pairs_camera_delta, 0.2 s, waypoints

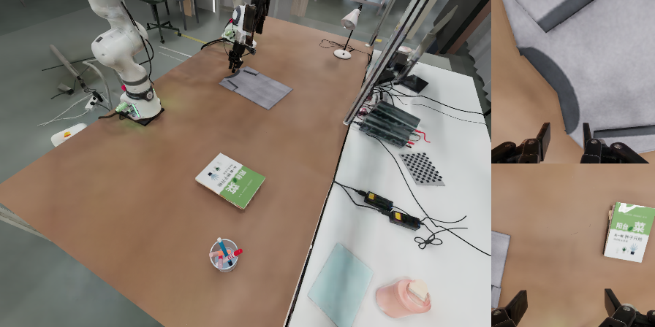R 27 -398 661, -10 58 81, -36 73 -58, 87. L -89 -613 1347, -35 64 68, 50 74 -44, 40. Camera 777, 7 -59 -80

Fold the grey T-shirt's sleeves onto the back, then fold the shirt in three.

L: position x=-3 y=+5 z=+11 rotation rx=+4.4 ry=-3.9 rz=-4.2 grip=-1
